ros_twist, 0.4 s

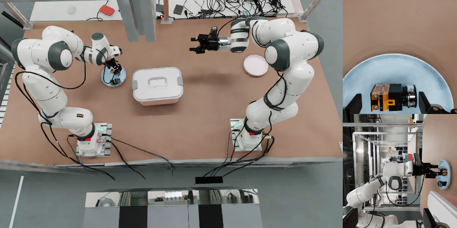R 477 -142 301, 2 100 0, -1 0 -100, 89. L 478 402 43, 0 1 -100, -44 -90 -1, 80. Camera -319 6 1259, 33 -1 -94, -4 -100 0

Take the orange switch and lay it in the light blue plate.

right_twist: {linear: {x: 0.000, y: 0.000, z: 0.000}, angular: {x: 0.00, y: 0.00, z: 0.00}}
right_gripper: {position: 0.089}
left_twist: {linear: {x: 0.001, y: -0.001, z: 0.131}, angular: {x: 0.00, y: 0.00, z: 0.00}}
left_gripper: {position: 0.080}
